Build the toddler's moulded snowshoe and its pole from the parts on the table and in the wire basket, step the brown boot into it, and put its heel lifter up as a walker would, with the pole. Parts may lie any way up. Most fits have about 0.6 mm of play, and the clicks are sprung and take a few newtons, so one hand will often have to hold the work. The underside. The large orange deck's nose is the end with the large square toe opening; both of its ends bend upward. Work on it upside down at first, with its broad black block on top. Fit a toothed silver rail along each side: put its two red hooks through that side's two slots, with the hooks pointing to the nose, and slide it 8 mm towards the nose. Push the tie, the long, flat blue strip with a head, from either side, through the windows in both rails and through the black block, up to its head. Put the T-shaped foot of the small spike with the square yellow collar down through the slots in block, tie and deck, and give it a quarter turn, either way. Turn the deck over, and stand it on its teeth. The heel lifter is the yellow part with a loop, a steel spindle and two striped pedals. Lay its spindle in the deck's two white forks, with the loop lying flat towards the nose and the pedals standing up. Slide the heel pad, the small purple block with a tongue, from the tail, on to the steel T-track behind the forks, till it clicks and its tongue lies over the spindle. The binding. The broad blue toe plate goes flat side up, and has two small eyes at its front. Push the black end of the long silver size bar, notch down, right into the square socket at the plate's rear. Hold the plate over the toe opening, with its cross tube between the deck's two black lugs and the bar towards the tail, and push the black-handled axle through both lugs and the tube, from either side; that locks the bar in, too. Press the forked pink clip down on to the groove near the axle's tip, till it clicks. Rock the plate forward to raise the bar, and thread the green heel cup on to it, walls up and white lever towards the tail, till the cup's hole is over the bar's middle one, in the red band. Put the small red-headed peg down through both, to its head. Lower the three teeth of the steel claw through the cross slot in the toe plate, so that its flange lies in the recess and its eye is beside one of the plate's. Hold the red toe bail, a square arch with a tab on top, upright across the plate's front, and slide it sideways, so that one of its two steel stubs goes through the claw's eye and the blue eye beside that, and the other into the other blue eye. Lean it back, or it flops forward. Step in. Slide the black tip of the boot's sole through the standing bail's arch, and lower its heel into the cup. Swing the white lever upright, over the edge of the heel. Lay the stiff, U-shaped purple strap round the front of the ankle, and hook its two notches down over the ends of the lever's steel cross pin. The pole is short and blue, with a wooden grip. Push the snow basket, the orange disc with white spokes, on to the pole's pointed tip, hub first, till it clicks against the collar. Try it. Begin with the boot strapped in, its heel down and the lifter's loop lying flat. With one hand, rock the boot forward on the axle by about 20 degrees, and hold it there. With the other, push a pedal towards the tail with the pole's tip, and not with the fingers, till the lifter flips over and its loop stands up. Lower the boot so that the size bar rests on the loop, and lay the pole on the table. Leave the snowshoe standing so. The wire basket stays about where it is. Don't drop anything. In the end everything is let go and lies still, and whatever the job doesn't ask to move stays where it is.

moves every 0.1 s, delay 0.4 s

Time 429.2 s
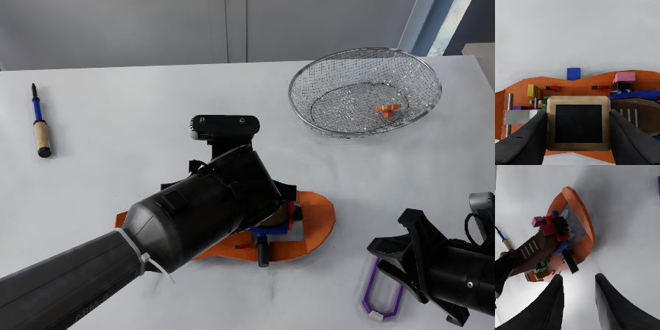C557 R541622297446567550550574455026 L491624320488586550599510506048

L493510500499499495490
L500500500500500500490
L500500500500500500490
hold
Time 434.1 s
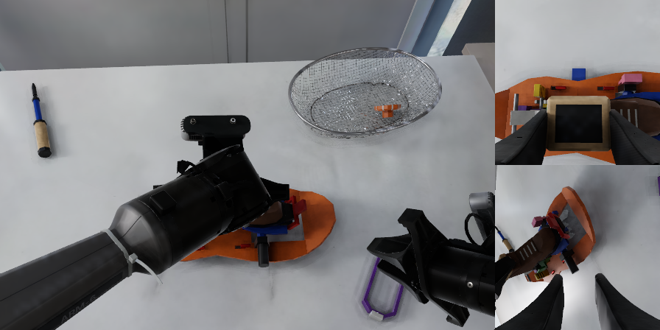C557 R541622297446567550550574455026 L489624320488586550599510507048

L498505499499500496490
L498505499499500496490
L498506498499500496490
L499506498499500496490
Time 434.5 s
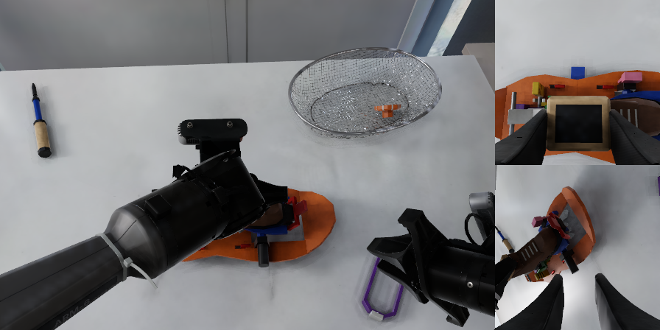C557 R541622297446567550550574455026 L489625319490586551599508507048

L499505498500500496490
L499506498499499496490
L498506498499499496490
L499505498499499497490
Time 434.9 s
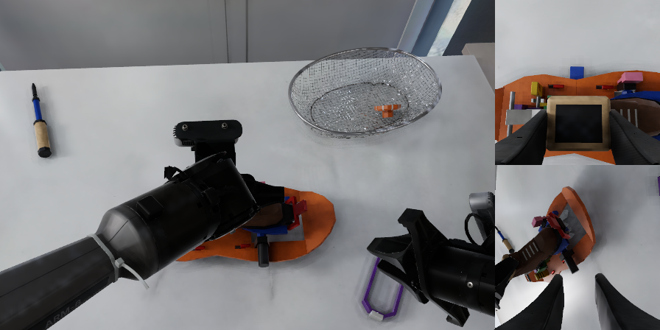C557 R541622297446567550550574455026 L489626319492586551600505507048

L499505498
L500504498
L500504498
L500504498
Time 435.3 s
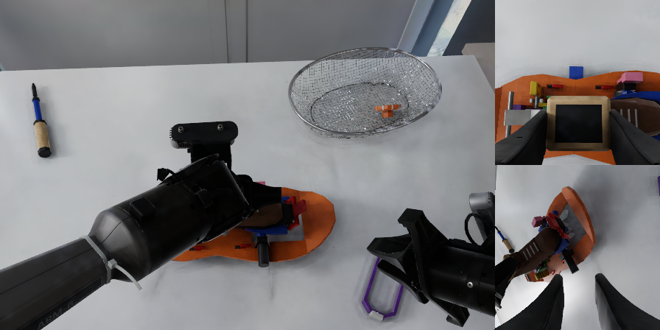C557 R541622297446567550550574455026 L488627319494586551600503507048

L500504498
L500503498
L500503498
L500503499
L501502499
